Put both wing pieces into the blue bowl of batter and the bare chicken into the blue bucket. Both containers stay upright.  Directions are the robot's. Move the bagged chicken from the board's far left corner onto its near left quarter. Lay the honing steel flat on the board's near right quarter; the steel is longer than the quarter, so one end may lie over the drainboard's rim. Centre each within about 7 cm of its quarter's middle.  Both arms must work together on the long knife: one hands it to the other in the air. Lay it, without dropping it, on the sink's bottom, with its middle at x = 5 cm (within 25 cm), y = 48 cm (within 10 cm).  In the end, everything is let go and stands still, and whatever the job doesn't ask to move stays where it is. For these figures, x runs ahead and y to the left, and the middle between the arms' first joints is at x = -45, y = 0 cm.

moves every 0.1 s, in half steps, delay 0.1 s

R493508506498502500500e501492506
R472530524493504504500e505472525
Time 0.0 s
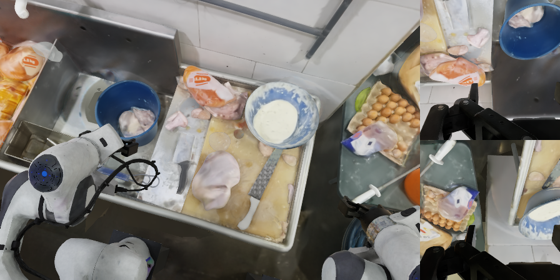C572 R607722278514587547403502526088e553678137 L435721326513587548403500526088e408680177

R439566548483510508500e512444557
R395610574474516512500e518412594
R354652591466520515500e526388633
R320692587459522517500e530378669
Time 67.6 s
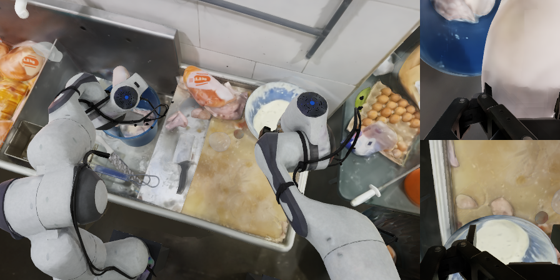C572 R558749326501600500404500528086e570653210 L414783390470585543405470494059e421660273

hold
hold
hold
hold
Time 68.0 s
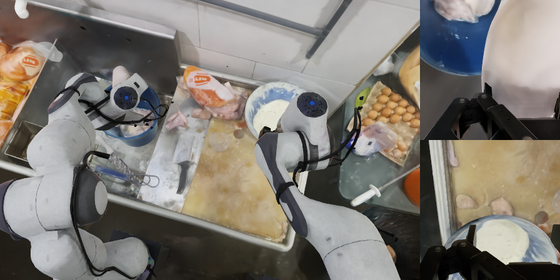C572 R558749326501600501404500528086e570653210 L414783390470585543405470494059e421660272

L500532500
L500562500
L500576502
L501600506
L503616512
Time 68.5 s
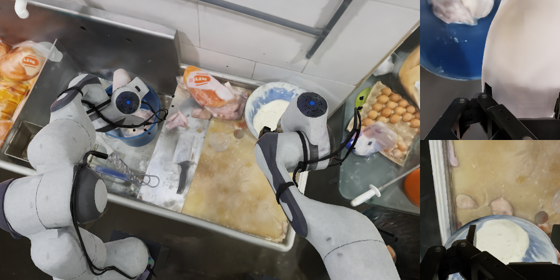C572 R558749326501600501404500528086e570653210 L413788387469585543405468495059e421661275

L504612518
L505614525
L507614533
L505604534
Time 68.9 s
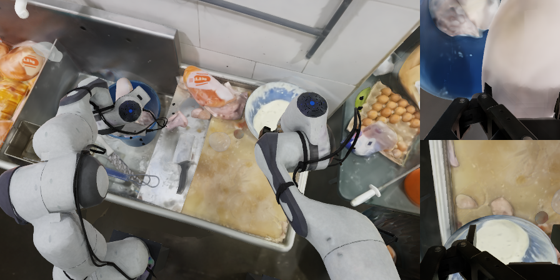C572 R558749326501600501404500528086e570653210 L413800385470586542405469495059e419665282

L505608534
L504614530
L503606526
L503610524
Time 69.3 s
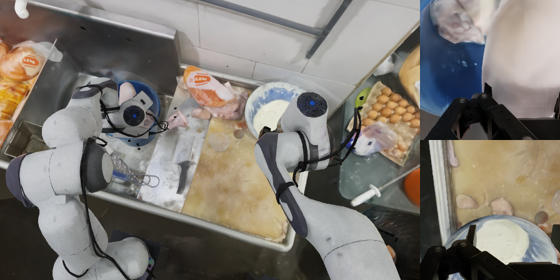C572 R558749326501600501404500528086e570653210 L413812387470585543405469495059e419672290

L503604522
L503598522
L502588520
L502568518
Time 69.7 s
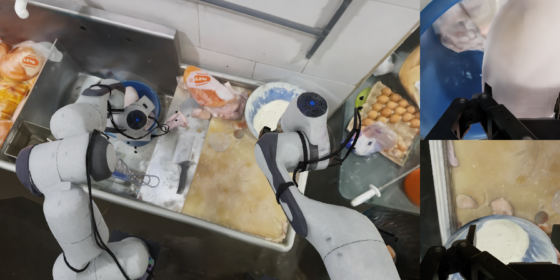C572 R558749326501600501404500528086e570653210 L413824388471586543405470495059e418679297

L501560516
L503554514
L502552510
L502552508
